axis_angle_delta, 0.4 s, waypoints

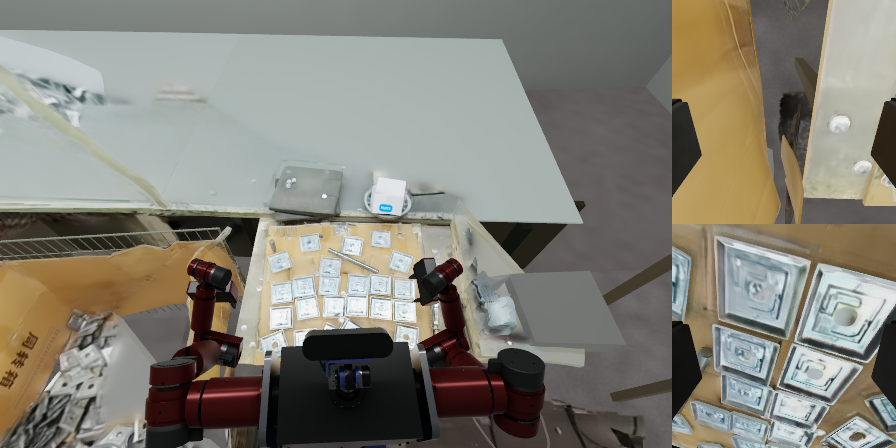R 392 -289 126, 19 20 -96, -98 -8 -20, 78. L 370 434 111, -3 -1 -100, -2 -100 1, 78. Camera -118 22 1305, 57 -2 -82, -4 -100 -1

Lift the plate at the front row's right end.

right position: -2.8 2.6 -2.7; rotation: -0.10 0.94 -0.32 15.2
